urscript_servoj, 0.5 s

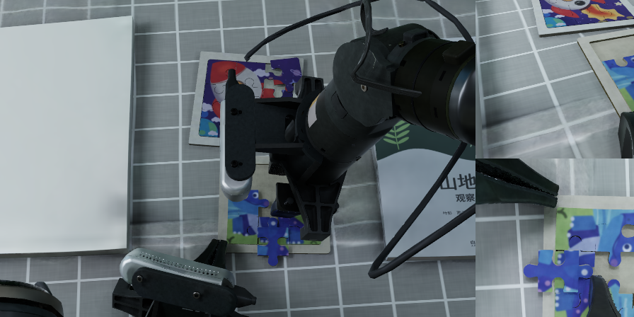R joints 41 111 -66 19 40 -65, 268 -12 36, 4 29 -95, 100 1 4, 34. L joints -84 116 -25 -70 -66 4, 210 50 14, 88 -23 -42, -26 -97 -1, 0. Camera -25 19 711, 43 2 -90, 1 -100 -2
servoj([0.7097, 1.9439, -1.1539, 0.3356, 0.7024, -1.1380]) # right
rq_move(168) # right
servoj([-1.4742, 2.0217, -0.4385, -1.2236, -1.1561, 0.0743]) # left
rq_move(255) # left

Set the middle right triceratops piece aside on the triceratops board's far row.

servoj([0.7054, 1.9439, -1.1635, 0.3508, 0.7163, -1.1411]) # right
rq_move(166) # right
